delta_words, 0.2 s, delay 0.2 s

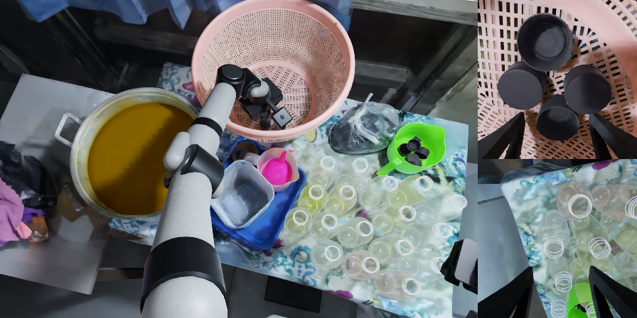R 316 645 -11, -5 100 -6, -89 -2 45, 48. L -17 891 436, 8 100 -2, -79 5 -62, 57. Camera 919, -10 95 31, 99 10 0

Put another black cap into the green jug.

R right 0 tipaway 0 open 1 L right 0 tipaway 0 close 17
